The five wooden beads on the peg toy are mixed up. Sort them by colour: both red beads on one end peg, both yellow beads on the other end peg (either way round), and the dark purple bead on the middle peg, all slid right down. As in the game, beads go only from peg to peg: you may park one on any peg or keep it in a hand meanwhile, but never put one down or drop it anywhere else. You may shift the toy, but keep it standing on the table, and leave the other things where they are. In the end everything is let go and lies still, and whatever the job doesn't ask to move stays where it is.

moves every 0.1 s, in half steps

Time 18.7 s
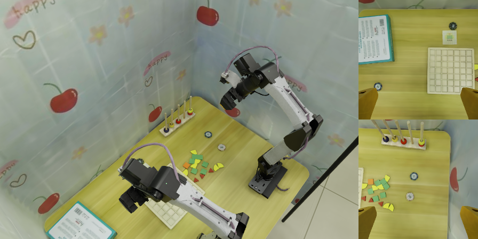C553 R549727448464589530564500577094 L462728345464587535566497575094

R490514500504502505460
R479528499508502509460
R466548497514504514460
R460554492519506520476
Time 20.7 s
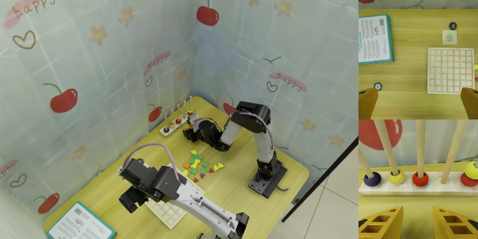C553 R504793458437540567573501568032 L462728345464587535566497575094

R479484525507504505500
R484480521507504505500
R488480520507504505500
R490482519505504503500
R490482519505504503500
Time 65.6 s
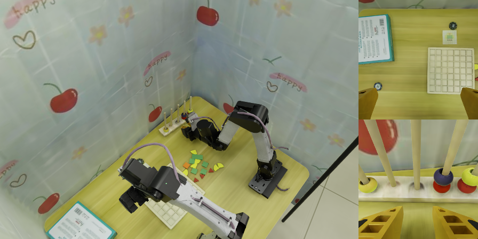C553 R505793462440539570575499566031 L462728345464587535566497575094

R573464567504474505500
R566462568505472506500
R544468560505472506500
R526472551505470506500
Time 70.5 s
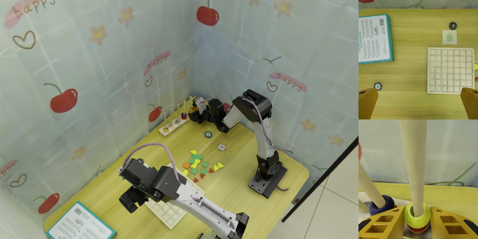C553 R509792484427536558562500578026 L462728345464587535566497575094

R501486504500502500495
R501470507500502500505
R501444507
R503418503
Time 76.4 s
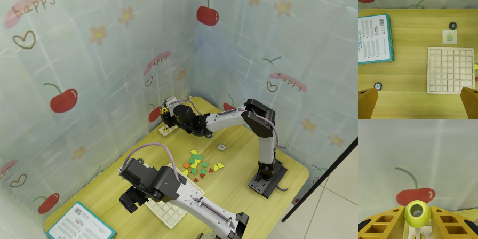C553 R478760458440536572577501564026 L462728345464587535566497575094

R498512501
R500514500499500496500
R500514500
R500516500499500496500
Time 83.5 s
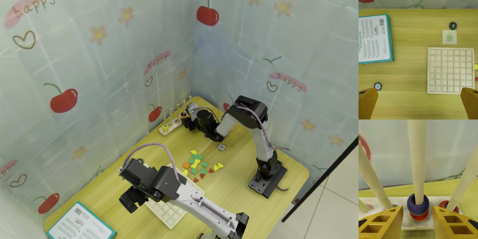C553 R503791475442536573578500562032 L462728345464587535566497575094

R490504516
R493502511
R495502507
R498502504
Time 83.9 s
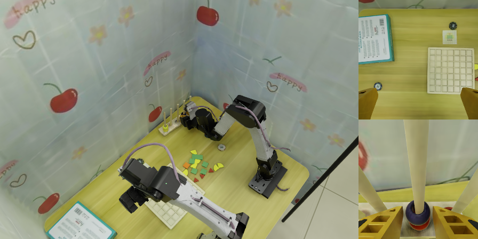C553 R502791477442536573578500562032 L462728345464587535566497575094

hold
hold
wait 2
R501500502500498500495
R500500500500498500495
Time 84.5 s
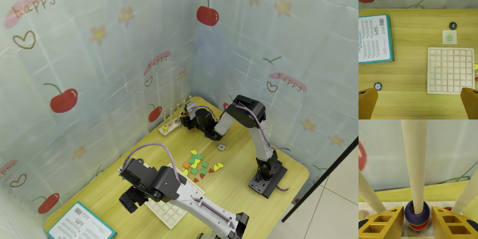C553 R502791477442536573578500563029 L462728345464587535566497575094

R500500500500498500490
R499498498500500500490
R499500498500500500490
R500498500500500500495
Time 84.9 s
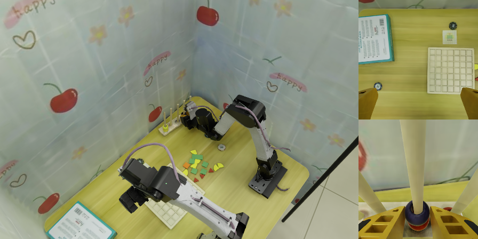C553 R502791477441536573578500563026 L462728345464587535566497575094

R500500500500500500495
R497484500500500500495
R496470501500502500505
R497444500
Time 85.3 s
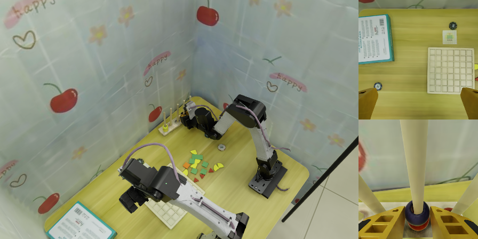C553 R502791477442539572578500563026 L462728345464587535566497575094

R500418497
R499384498506500508500
R494358502510502512500
R493346504509502514500
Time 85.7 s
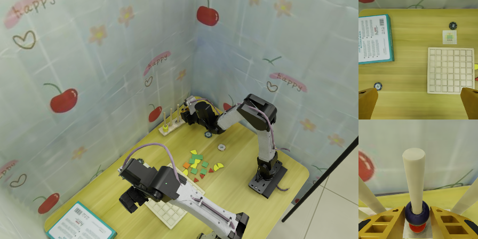C553 R502780477443542571578499563026 L462728345464587535566497575094

R494350502509502511500
R497360503509502514500
R498370501509502514500
R500392500507502512500
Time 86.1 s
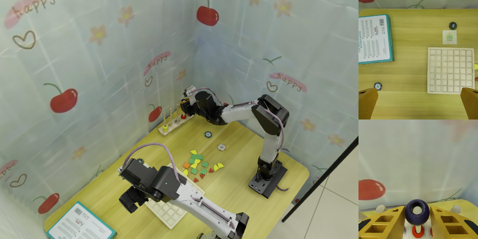C553 R502764477443540571578499563026 L462728345464587535566497575094

R499406498508502509500
R490426490508508509500
R482440484506514511500
R477458478505520509500
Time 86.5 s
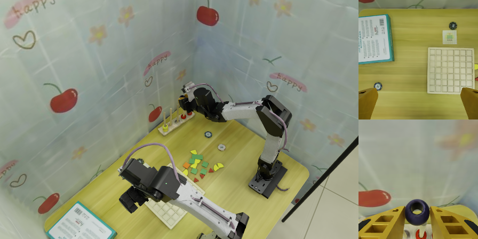C553 R499757476443539573579499562026 L462728345464587535566497575094

R476472481504524507500
R486488489504522507500
R495506494502516506500
R501512494501512504500
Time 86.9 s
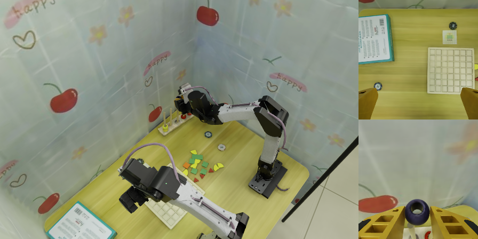C553 R496755473447536577582500557026 L462728345464587535566497575094

R501512492500510503500
R500516487500508500500
R498518488500506500500
R501514489
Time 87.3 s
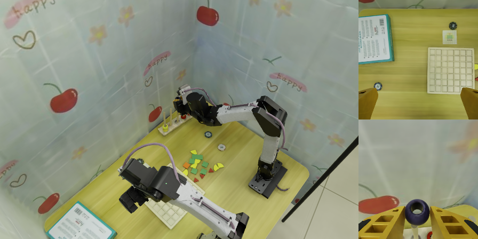C553 R495756472448536578583500556026 L462728345464587535566497575094

R502514490
R505514491
R504514492
R506514492
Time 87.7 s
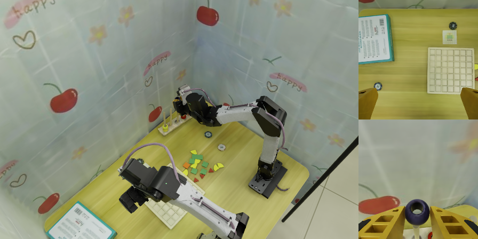C553 R494756472448535578583500556026 L462728345464587535566497575094

R506514492
R506514492
R506514492
R508516494
R507512496
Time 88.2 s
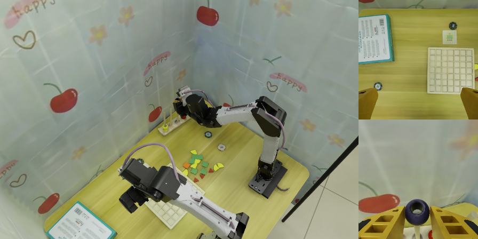C553 R495757471449535578584500554026 L462728345464587535566497575094

R503506497
hold
hold
hold
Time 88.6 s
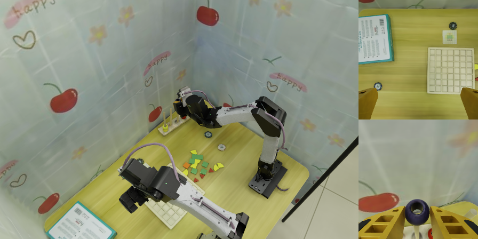C553 R495758471450536579584500554026 L462728345464587535566497575094

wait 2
R500502500
R497506500
R499510498
R497514497
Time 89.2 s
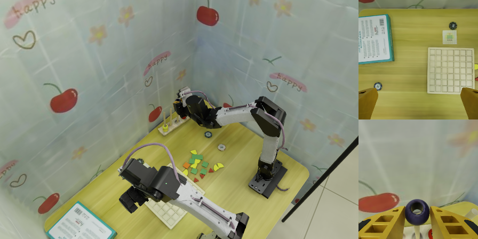C553 R495758471450535579584500554026 L462728345464587535566497575094

R499514498
R499510498
R500508500
hold
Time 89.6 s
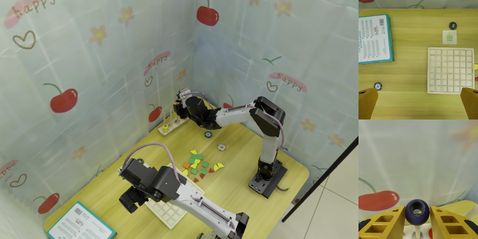C553 R495759471449535579584500554026 L462728345464587535566497575094

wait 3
R498504501
R498506501
R500510500499500498500
R500512500
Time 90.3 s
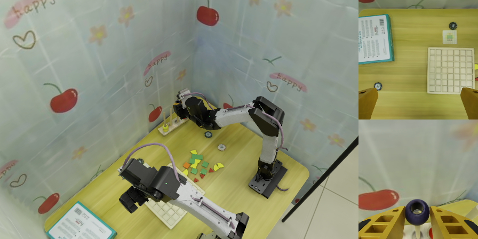C553 R495761471450536579584500554026 L462728345464587535566497575094

R498512501497500497500
R498514501
R498514501497500497500
R498516501
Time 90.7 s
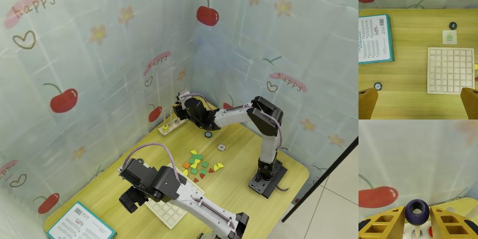C553 R494763471450537578584499554026 L462728345464587535566497575094

R498510501
R500506500
hold
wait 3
R503518497501504502500
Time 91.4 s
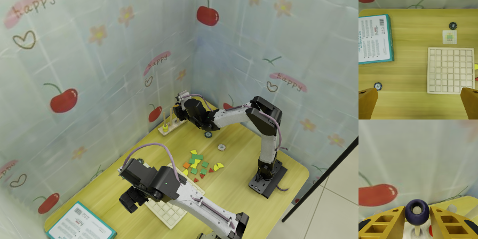C553 R494764471450537578584499554026 L462728345464587535566497575094

R507540496502506506500
R507574496503506503500
R507598496
R504608499498502494500
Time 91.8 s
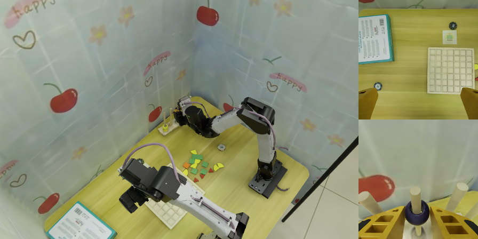C553 R495775471451534580585502552026 L462728345464587535566497575094

R504608499498500494500
R503592500
R502580499
R502556499
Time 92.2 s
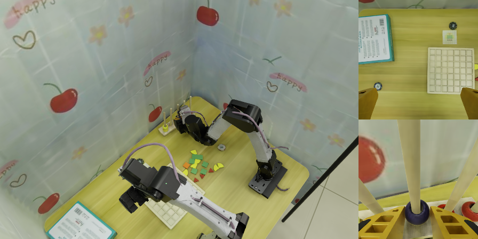C553 R495790470451535580586501552026 L462728345464587535566497575094

R500542500
R498526501
R497520503
R497512503499500498514
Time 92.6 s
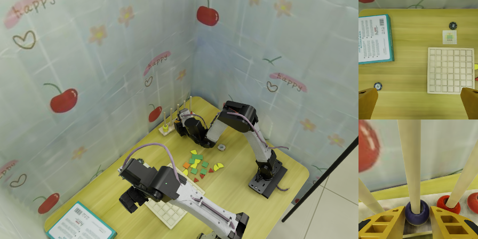C553 R495795470452536580586500552029 L462728345464587535566497575094

R497504503500500500506
R497500503
R497500503
R497500503
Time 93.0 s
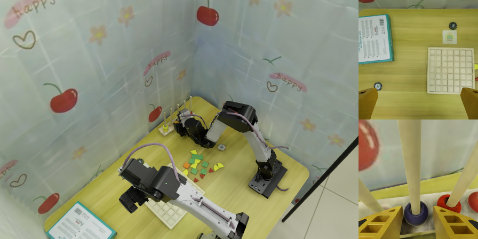C553 R495795470452536580586500552032 L462728345464587535566497575094

R497500503
R497500503
R497498503
R497496503
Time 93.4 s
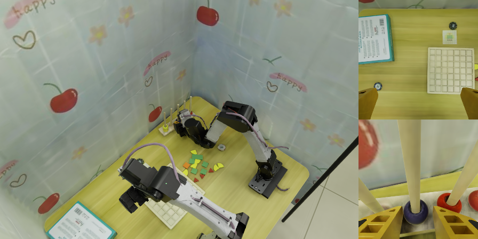C553 R495796470452536580586500552032 L462728345464587535566497575094

R497494503
R497494503
R497496503
R497496503
R496496501
R497496503
R497496503
R497496503
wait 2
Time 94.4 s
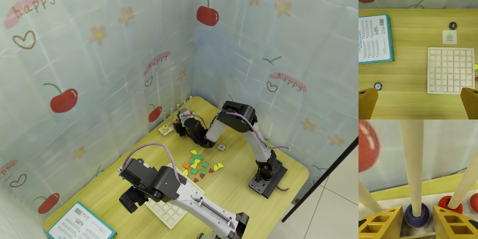C553 R495795471451535580586501552032 L462728345464587535566497575094

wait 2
R506492495499502498500
R511484488499504498500
R523472471
R532456453502504506500
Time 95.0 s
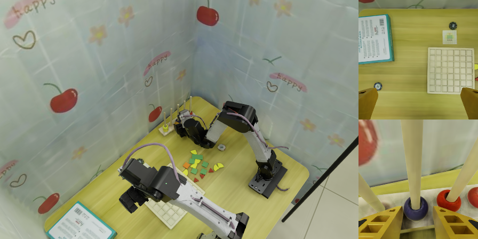C553 R496796468453537580586499551032 L462728345464587535566497575094

R564460458502496506500
R592472474503492503500
R579494505502486499500
R554506531500480497500
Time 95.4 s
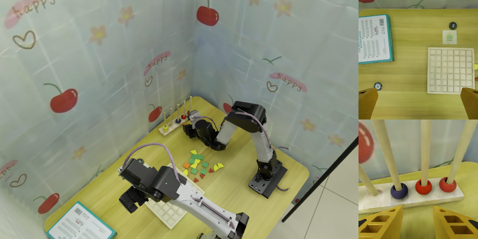C553 R507792467451535580585501552032 L462728345464587535566497575094

R517508530500480497500
R494514515499482496500
R486520501498484494500
R481514502499488496500
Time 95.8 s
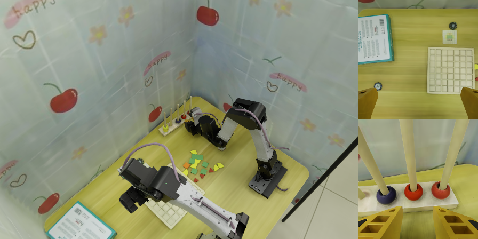C553 R508794471447536577582501557032 L462728345464587535566497575094

R488502504502492499500
R494500502
hold
hold
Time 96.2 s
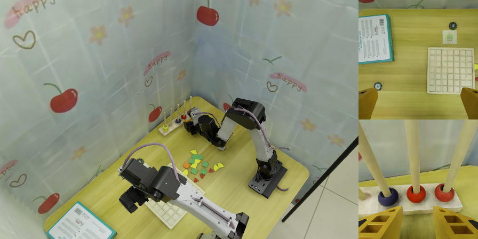C553 R507794471446536576582501558032 L462728345464587535566497575094

hold
hold
hold
hold
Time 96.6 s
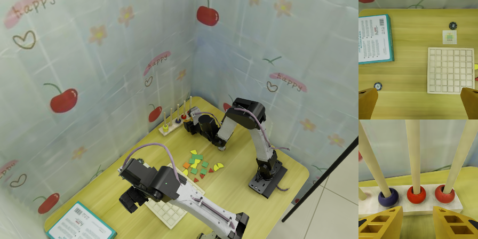C553 R507794471445535576581500559032 L462728345464587535566497575094

hold
hold
R498504507
R490508513
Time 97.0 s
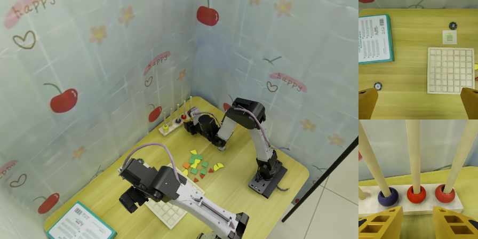C553 R507794472445536575581500559032 L462728345464587535566497575094

R482510522500498500500
R476506527
R481504524
R483504517
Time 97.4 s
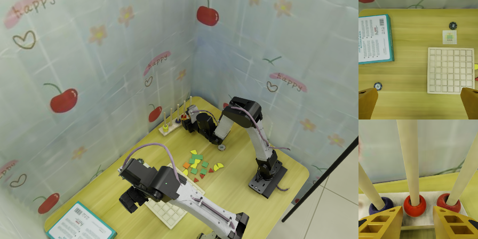C553 R504795476444535575580500559032 L462728345464587535566497575094

R488504510
R491506508
R495504507
R497502503
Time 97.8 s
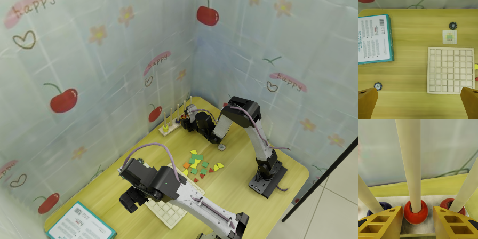C553 R503796477444535575580500560032 L462728345464587535566497575094

hold
hold
hold
hold
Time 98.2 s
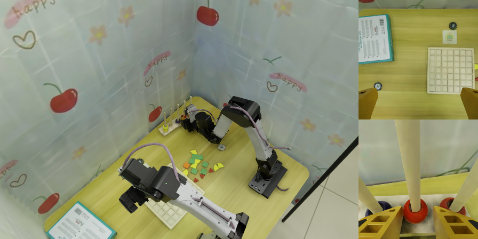C553 R503796477444536575580500560032 L462728345464587535566497575094

hold
hold
hold
R498498501500498500495
R500498500500498500495
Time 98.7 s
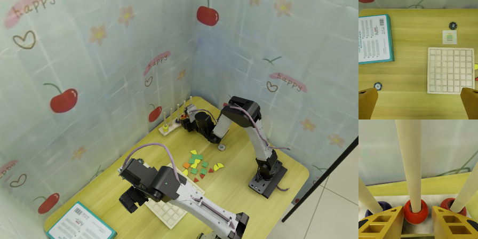C553 R502796477444536575580500560029 L462728345464587535566497575094

R500498500500498500490
R501498502500500500490
R501498502500500500490
R501498502500500500495
